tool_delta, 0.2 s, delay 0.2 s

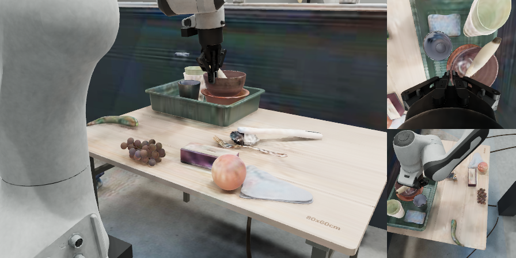R 62 230 1094, 8 99 7, 64 -11 76, 7. Camera 363, 0 35 94, 100 0 0

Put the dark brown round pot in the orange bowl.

R503500526497501501493
